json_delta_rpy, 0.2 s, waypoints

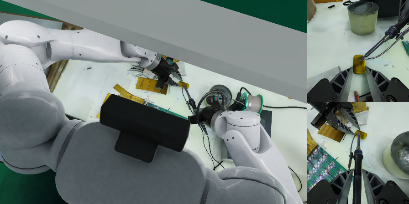R 246 -110 64, 30 41 -86, 54 -82 -20, 17. L 344 -15 11, 0 -71 -71, -100 0 0, 25. Camera 25 -25 834, 25 9 -96, 34 -94 0

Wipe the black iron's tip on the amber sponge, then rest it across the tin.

{"right": {"position": {"x": 0.1, "y": 0.0, "z": 0.0}, "rotation": {"roll": 0.0, "pitch": 0.0, "yaw": 0.1}, "grip": 0.00}, "left": {"position": {"x": 0.0, "y": 0.2, "z": 0.2}, "rotation": {"roll": 0.1, "pitch": 0.0, "yaw": -0.1}, "grip": 0.17}}
